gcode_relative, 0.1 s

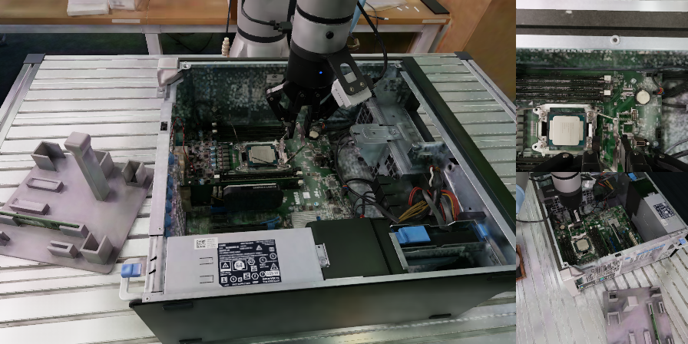R 319 23 92, -1 0 -100, 1 100 0, 24. Camera 749 -133 505, -63 13 -77, 13 99 7

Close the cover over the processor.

G91 G1 X0.1 Y-5.0 Z2.1 A0.0 B0.0 C0.0 S23.6
